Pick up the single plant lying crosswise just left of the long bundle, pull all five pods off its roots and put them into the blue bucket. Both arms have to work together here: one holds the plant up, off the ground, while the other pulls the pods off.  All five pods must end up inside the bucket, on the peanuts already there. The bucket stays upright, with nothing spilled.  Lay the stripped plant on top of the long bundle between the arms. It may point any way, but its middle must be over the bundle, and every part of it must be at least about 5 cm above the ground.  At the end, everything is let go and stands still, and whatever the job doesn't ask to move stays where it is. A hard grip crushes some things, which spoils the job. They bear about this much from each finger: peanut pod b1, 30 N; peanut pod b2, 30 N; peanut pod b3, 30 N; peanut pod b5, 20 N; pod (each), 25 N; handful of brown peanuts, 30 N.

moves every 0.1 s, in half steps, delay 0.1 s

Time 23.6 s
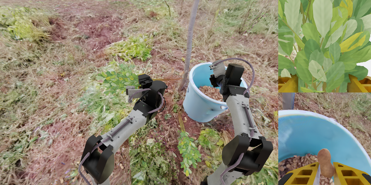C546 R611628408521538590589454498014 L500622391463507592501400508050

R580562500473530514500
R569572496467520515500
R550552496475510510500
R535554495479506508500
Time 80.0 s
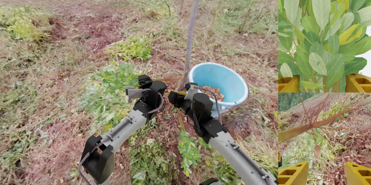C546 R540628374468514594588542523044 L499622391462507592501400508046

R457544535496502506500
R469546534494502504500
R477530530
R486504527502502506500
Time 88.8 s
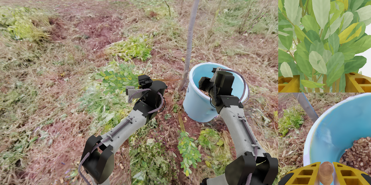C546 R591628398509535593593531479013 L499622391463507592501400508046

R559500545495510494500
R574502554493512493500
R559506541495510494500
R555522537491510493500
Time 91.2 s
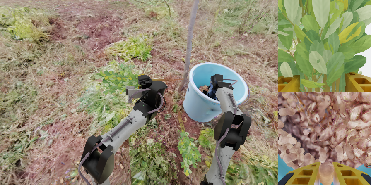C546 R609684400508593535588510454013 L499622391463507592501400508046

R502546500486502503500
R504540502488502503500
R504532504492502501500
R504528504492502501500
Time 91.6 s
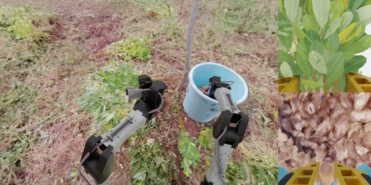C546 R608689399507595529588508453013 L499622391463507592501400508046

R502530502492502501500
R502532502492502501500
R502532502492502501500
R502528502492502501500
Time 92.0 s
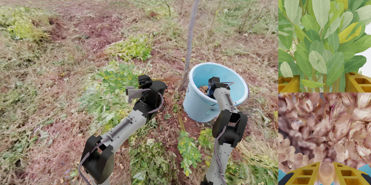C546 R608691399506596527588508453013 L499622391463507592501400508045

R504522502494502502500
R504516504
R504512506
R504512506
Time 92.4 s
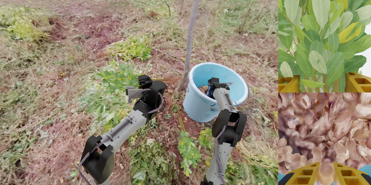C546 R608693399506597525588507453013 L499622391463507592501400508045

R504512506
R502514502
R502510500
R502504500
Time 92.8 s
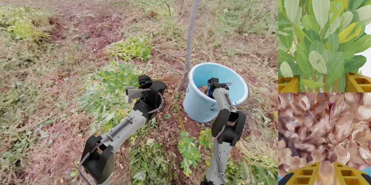C546 R608694399505597524588507453013 L499622391463507592501400508045

hold
hold
hold
R502496500500500500520 L505514482489510507490
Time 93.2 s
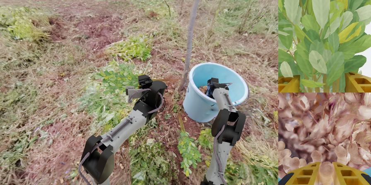C546 R608694399505597524588507452013 L499622391463507592501400508045

R502492500500500500520 L511528465477520512490
R504464506510500497511 L512538449469528516490
R505438512521500494500 L519528439471534510490
R507412517529500492500 L523522442475534506490
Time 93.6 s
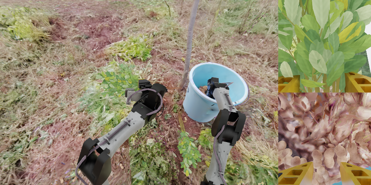C546 R609693400506597525588507452032 L500629385469519593514404524045

R509384517537500489500 L522524450476530504490
R507374513539500489500 L521528458476528504490
R507376509537500489500 L521530460476526504490
R506390502533500491500 L520528457478526504490
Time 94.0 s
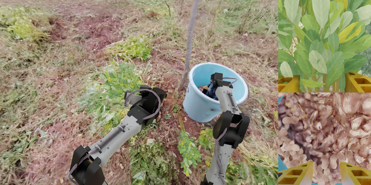C546 R610677405510589543588512454032 L502633379480531593523409535045

R506400504531500490500 L518528453478524504490
R508398505533500491500 L516528453477524506490
R508392503535500491500 L516528453477524508490
R508386503535500491500 L516528453477524508490
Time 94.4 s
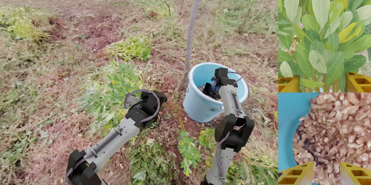C546 R611664408514581557589516456032 L504638373488542590532416544045

R506386500535500491500 L516530451475524508490
R506386502535500491500 L516530451475524508490
R506378504537500489500 L516528451477524508490
R506368504539500489500 L516526453477524506490
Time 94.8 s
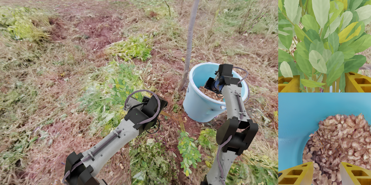C546 R612653411517571568589519458032 L506644366495555584543425551045

R508358505543498487500 L512526453477524508490
R508354503543500487500 L512528453477524508490
R506356498543498487500 L512528455477524508490
R504358498543498487500 L512530457477524508490
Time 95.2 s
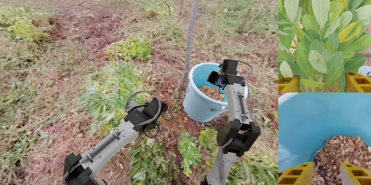C546 R613638415520557580590522462032 L507649360500565576553435555045

R504360496541498487500 L509530459477524508490
R501390490531498490500 L512536455473526512490
R499418486521498494500 L512546451469530516490
R497446484512498495500 L514554453470532520490
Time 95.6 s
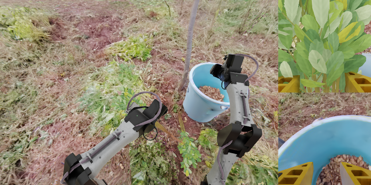C546 R614626417522545586590524465032 L508655354504576565564448557045

R497452484510498495500 L516562457476536526490
R497458484508498495500 L513576461477536532490
R497458484508498497500 L507588464475536540490
R497460484508498497500 L503594468477536542490
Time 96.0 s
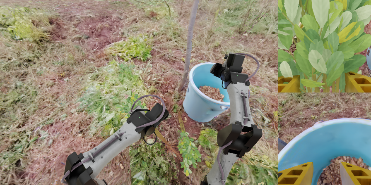C546 R614625416522544587591524465032 L510663348504583556579463549045

R497464486508498497500 L500596472477536540490
R497476490506498496500 L498596474479536538490
R498492498 L498588478481532537490
R500510504 L499568482486526529490
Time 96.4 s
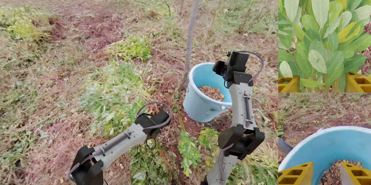C546 R614617414523539589591523467032 L510677345497588547592485536045

R501522508 L499558486490518519490
R502520506 L499550490493510513490
R502520506 L495550490493506511490
R502522506 L495546490493504509490
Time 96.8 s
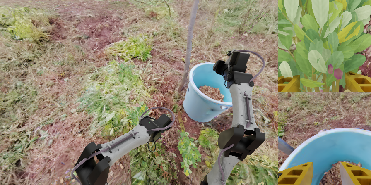C546 R614617414522538590591523467032 L510684344494590544595492529045

R502522506 L495540490495504508490
R502518506 L497536490495502508490
R502512504 L497534490495502508490
R502510504 L497534490495502508490
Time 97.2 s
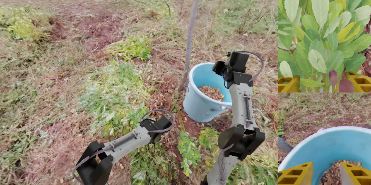C546 R614619414522539589591523467032 L511687343493590543596494527045

R502510504 L495536492495502508490
R502508504 L495530492495500508490
R502508504 L495524492496500506490
R502508504 L495520492
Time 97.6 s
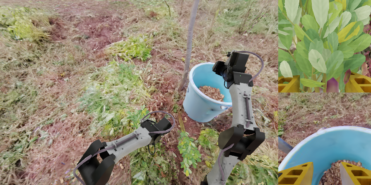C546 R614619414522539589591523467032 L510690343493590543597496526045

R502506504 L495518492
R500504502 L495516492
L497514492
L496512494
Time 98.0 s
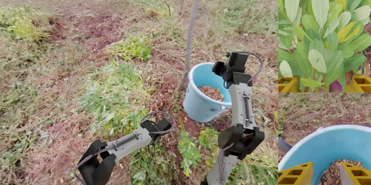C546 R614620415522540589591523467032 L510690343492590542597497525045

L498510496
L498508498
L498506498
L498504498
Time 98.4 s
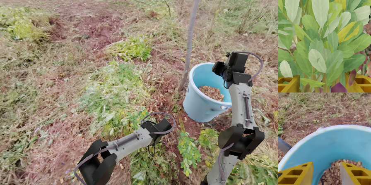C546 R614620415522540589591523467032 L510691343491590542597498525045

L498504498
hold
L498502498500498500531
L498502498500498500531
L496502498498498502524
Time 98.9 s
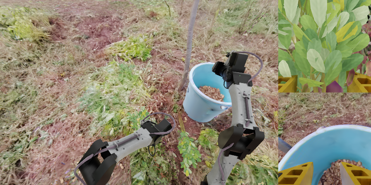C546 R614620415522540589591523467032 L512691343494590544597495524073

L486504495496498506500
L490504497
L494504500
L496460500
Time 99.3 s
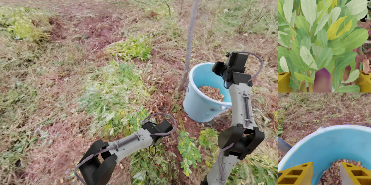C546 R614620415522540589591523467032 L511691342492590543597497525074

L496416502
L499380512513500493500
L510354525531502484500
L486348521543502487500
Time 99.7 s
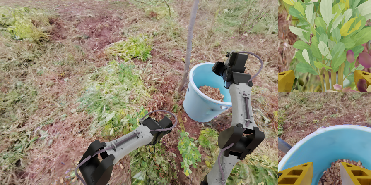C546 R614620415522540589591523467032 L507682340485591539596505526074

L472338520555504488500
L480372518547502488500
L495412516533504491500
L507446513521504494500
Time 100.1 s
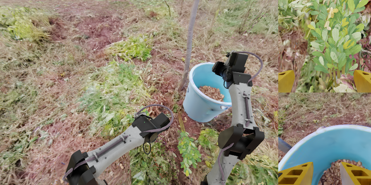C546 R614620415522540589591523467032 L501667341486583554596498528074

L511458509516506495500
L513458509515506493500
L513460507513506493500
L511462507513506493500
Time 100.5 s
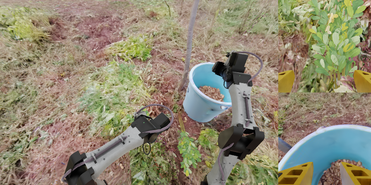C546 R614620415522540589591523467032 L502665342486582556596498527074

L508472505509504493500
L506482504506502495500
L504492502
hold
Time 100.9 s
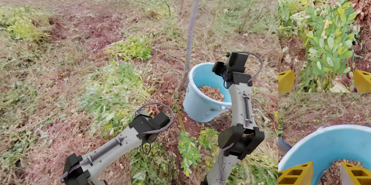C546 R614620415522540589591523467032 L502661342489580559597495525074

hold
hold
hold
hold
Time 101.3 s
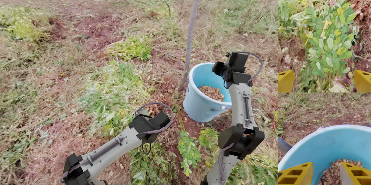C546 R614620415522540589591523467032 L503661342489580560597494525074

hold
hold
hold
hold
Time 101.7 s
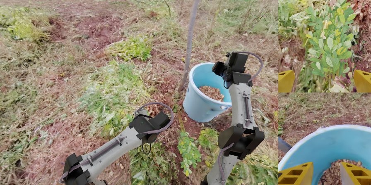C546 R614620415522540589591523467032 L503661342489580560597494525074

hold
hold
hold
hold
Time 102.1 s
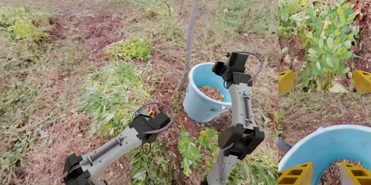C546 R614620415522540589591523467032 L503661342489580560597494525074

done
